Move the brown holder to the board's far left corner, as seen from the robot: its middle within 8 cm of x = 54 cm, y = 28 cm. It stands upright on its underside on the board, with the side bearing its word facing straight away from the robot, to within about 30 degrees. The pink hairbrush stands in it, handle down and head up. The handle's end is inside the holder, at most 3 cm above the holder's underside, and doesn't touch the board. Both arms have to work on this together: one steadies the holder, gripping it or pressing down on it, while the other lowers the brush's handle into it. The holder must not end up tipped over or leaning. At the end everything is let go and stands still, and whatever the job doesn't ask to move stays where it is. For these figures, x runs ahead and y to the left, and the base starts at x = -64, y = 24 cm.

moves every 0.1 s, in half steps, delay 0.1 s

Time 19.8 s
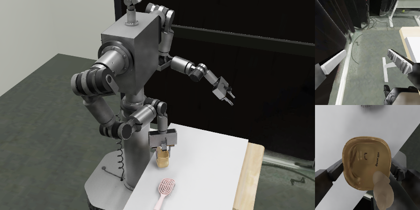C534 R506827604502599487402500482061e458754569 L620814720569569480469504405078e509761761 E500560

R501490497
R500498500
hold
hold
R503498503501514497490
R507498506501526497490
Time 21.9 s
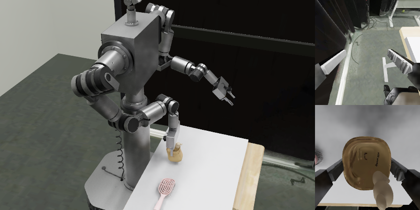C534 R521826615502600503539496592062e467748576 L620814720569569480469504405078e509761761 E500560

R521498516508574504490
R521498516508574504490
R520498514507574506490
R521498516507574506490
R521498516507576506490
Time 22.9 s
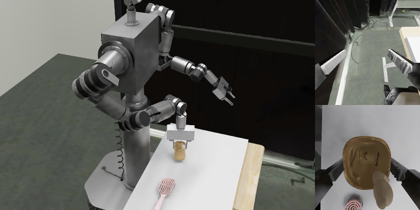C534 R530828623501599514599500489061e479741574 L620814720569569480469504405078e509761761 E500560

R501520502
R501514502
R500508500
R500504500500500500517
R500500500500500500517
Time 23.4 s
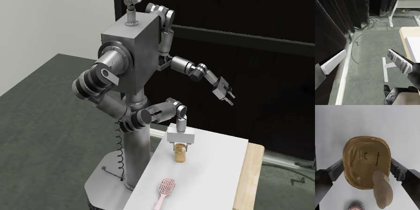C534 R530831623502599514599500488071e481739574 L620814720569569480469504405078e509761761 E500560

R500500500500500500506
hold
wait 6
R499486498 L485500488493496505500
R500472496 L473500478485490512500
R501450491 L445500456470482524500
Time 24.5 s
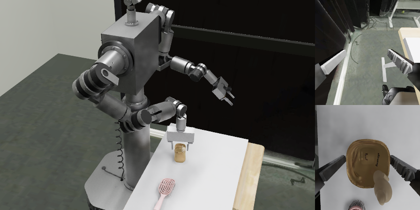C534 R530829623501599514599500489078e481739573 L619814719568570479471500404078e508761759 E500560

R500430487 L423500437461474532500
R494440472493480498482 L413502428458470537500
R490456461489460498482 L411500426459468539500
R485478448485438499494e525478463 L410500425460468541500e468498465
R481496437482422503500e524478461 L408500425462468542500e474496476
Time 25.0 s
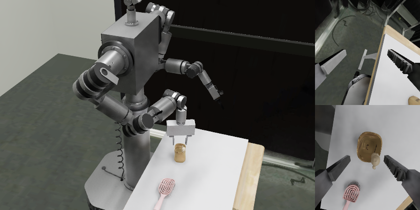C534 R528815615500600507598499518061e484738563 L595814699549580466508457410078e498761745 E500560

R481500430482418504500 L410500431467468542500
R479500431481418507500 L409498427465466545500
R479500431483418511500 L410498425468464546500e470488458
R479500433484416514500 L410498425471464547500e478494487
R479500431485418518500 L410500429474468546500
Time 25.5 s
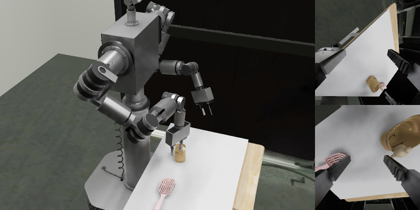C534 R522816597493599488553514583061e489733556 L571814680528584453556446437078e490759736 E500560

R479500431486420520500 L410500429475466548500
R479500433488420524500e501496485 L411498426476466551500e492502507
R478500436488422526500e498500488 L412498428480468550500e498504511
R478502434490424529500 L410500429483468551500
R478502434490424531500 L410500429483468553500
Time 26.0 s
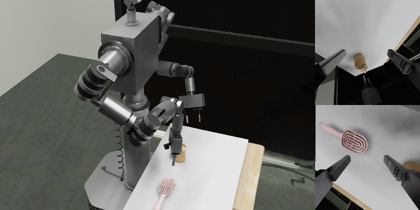C534 R516816580487594469474527593061e490731551 L547814661505581441592473471078e487758735 E500560

R480510435492432531500 L422502429487474545500e503502503
R480520435492440531500e490510489 L434508433490480538500e512504504
R479526437494444530500e485518493 L458520439496488523500
R478532440495448532500 L482526440499496509500
R480532441495452532500 L494528443e537504491
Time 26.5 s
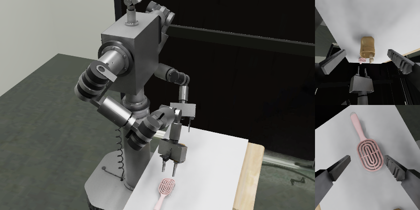C534 R511821562483587454421516559061e490731548 L532818643492576436599501489078e489758733 E500560

R481530443497452531500 L497530446e540506494
R485520459498466522500 L499522462
R490514474499480513500 L499512475
R495508487498490507500 L500506487e519504506
R499502496 L500500496e516506513
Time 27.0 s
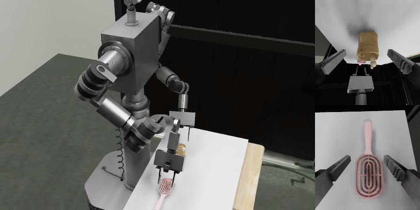C534 R508826552481583447406501534061e489732547 L531823634492576435599501489078e495759731 E500560

hold
hold
hold
hold
R497506497500500500485 L500504494
R495512491500500500485 L500508489
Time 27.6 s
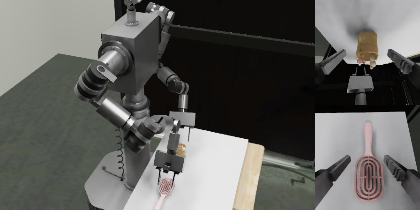C534 R507827552481583447406501535051e488732547 L531824634493576436599500489078e498759732 E500560

R490522485503500501495 L499516479499502498500e536504506
R485532478 L498526471499504498500e550504503
R485536476 L500532470
R487536477 L500530466
R489536476 L498532465e539492479
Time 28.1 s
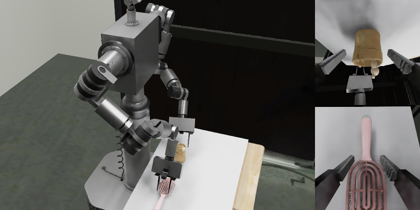C534 R504835547481583448406500535047e486735546 L530831626492576436599500487078e505759729 E500560

R492534477 L499532468e546492481
R494524485 L501524480
R497514491 L501514485
R499506496500500500460 L499506492498502501468
R499502498500500500460 L500500496498502501468e511500502
